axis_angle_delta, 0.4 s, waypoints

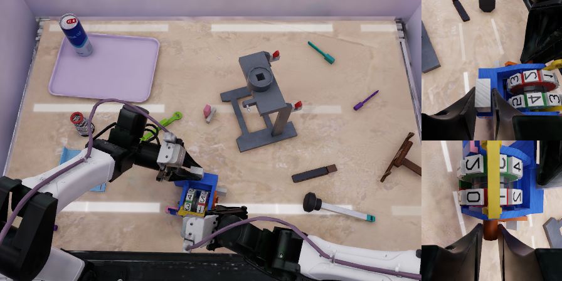R 154 -5 70, 47 63 -62, 86 -15 49, 19. L 244 43 96, -17 -95 -26, -98 17 0, 16. Camera 1 -10 907, 37 3 -93, 2 -100 -2

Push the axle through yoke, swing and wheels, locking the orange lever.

right position: -0.3 -0.3 -0.5; rotation: 0.11 0.99 0.06 16.5; gripper: 0.0
left position: 0.0 0.0 0.0; rotation: -0.47 0.37 -0.80 0.1; gripper: 0.0
